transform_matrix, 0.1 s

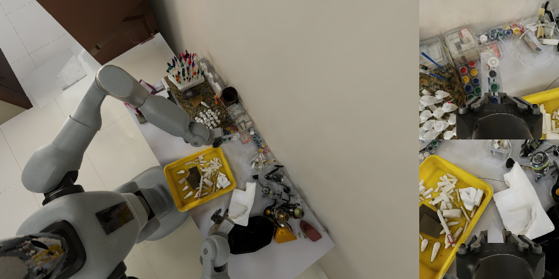R 359 -250 162, 29 10 -95, 34 -94 0, 29. L 569 51 104, 39 -19 -90, -44 -90 0, 15. Camera 409 -52 1141, 10 14 -99, 83 -56 0
right matrix: 0.896 0.340 0.285 0.359 0.325 -0.940 0.101 -0.250 0.303 0.002 -0.953 0.162; gripper: 0.029
left matrix: 0.811 -0.436 0.389 0.569 -0.394 -0.900 -0.187 0.051 0.432 -0.002 -0.902 0.104; gripper: 0.015

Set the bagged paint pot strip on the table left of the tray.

right matrix: 0.896 0.341 0.285 0.359 0.326 -0.940 0.101 -0.250 0.302 0.002 -0.953 0.162; gripper: 0.030
left matrix: 0.845 -0.364 0.391 0.527 -0.328 -0.931 -0.157 0.053 0.422 0.005 -0.907 0.101; gripper: 0.009
